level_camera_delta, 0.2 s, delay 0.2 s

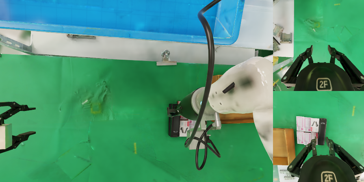R 202 627 -87, 2 97 -25, -100 1 -5, 40. L -253 547 -91, 43 90 1, 1 1 -100, 64. Camera 679, 9 100 -1, 100 -9 0

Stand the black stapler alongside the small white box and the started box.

R495451513501500501525 L500500500500500500501
